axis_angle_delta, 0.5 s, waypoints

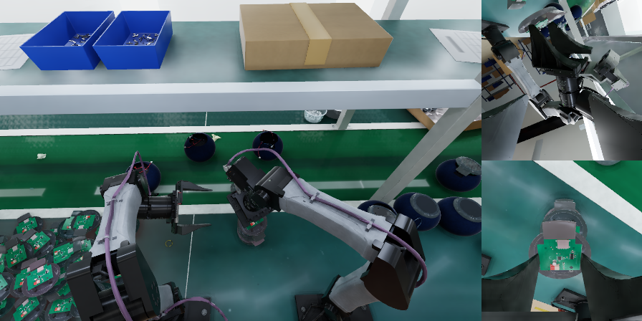R 228 0 146, 32 20 -93, 51 -86 -1, 57. L 213 126 242, 19 -90 -40, 89 -2 46, 86. Camera -83 44 799, 63 -2 -77, -3 -100 0

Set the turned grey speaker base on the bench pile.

right position: 1.4 0.4 -4.0; rotation: -0.64 0.76 -0.12 4.2; gripper: 4.3
left position: 0.0 0.0 0.0; gripper: 8.7
